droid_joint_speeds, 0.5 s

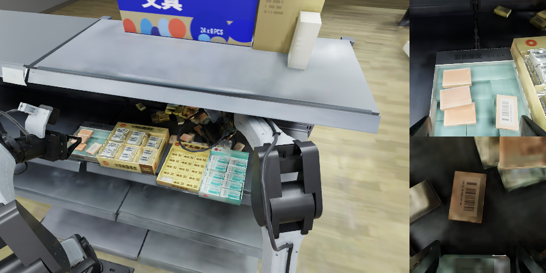R joints 21 115 98 -41 -19 -28, 451 3 11, 35 47 -81, 81 -59 0, 64. L joints 53 62 54 -40 44 39, 260 385 96, 84 -3 -54, -4 -100 0, 69. Camera -76 -99 557, 68 16 -72, 23 -97 0

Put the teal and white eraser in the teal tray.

[0.00, 0.00, 0.00, 0.00, 0.00, 0.00, 0.36, 0.00, 0.00, 0.00, 0.00, 0.00, 0.00, 0.28]
